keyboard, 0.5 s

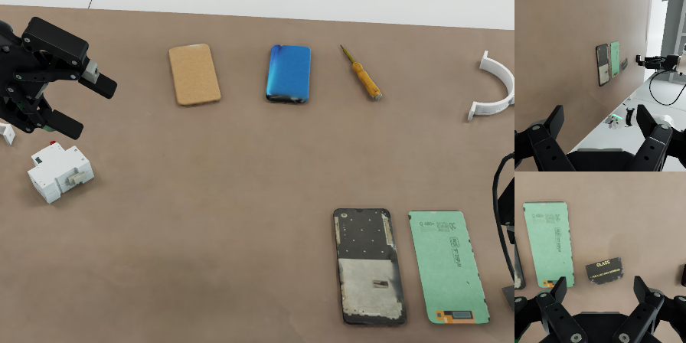R 352 617 386, 3 100 -1, 100 -3 -1, 88. L -174 490 465, 80 59 -11, 59 -81 -8, 87. Camera 717, 0 79 62, 100 -1 0

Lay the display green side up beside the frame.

R> d75 r72 s10
